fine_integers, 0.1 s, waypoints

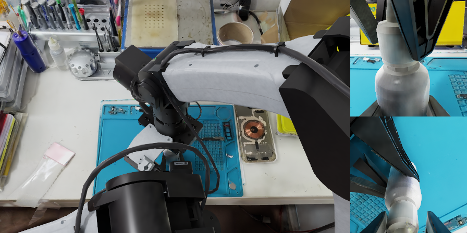R 243 -6 100, 0 -1 -100, 60 80 -1, 32. L 230 -9 42, 100 7 -7, 7 -100 -2, 32. Camera -2 -3 697, 45 -2 -89, -1 -100 2
24257,-616,10028,9911,29801,-167,3174,22991,-909,4179,-22564,-580,-21005,3193

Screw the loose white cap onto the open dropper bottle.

24226,-600,10008,9914,29891,-230,1086,22937,-877,4065,-22505,-470,-21012,1706
